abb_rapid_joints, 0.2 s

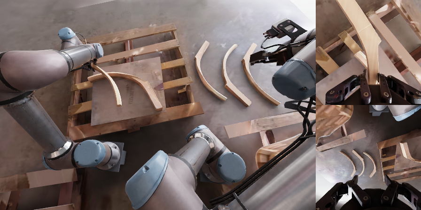R joints 44 -126 111 -95 -71 -42, 375 -380 632, 47 -2 -88, 1 100 -2, 87. L joints 100 -60 99 -130 -92 -238, 593 537 249, 3 -4 -100, 93 -37 5, 35. Camera -15 -36 1079, 38 8 -92, 10 -99 -5
T_ROB_R: MoveAbsJ [43.7,-126.0,110.6,-95.2,-71.2,-41.9], vmax, fine, tool0;
T_ROB_R: g_MoveTo 87.2;
T_ROB_L: MoveAbsJ [100.1,-60.3,98.8,-130.4,-92.0,-237.6], vmax, fine, tool0;
T_ROB_L: g_MoveTo 34.6;

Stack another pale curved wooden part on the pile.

T_ROB_L: MoveAbsJ [89.8,-59.7,96.3,-129.4,-91.5,-254.1], vmax, fine, tool0;
T_ROB_L: g_MoveTo 0.4;
